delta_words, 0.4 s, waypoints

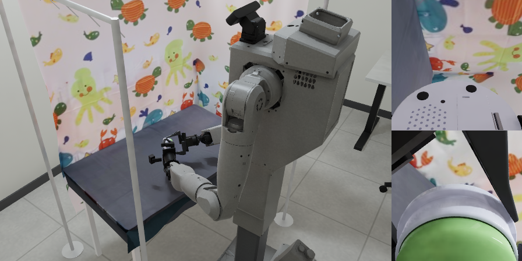R -139 1163 1562, -94 -2 -34, -18 -82 54, 83. L -153 1163 1546, -23 1 97, 0 -100 1, 88. Base. Camera 1309, 0 56 83, 100 0 0

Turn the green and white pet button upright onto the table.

R up 2 near 2 tipleft 1 close 5 L right 1 up 2 away 2 tipaway 0 close 11 B500500500
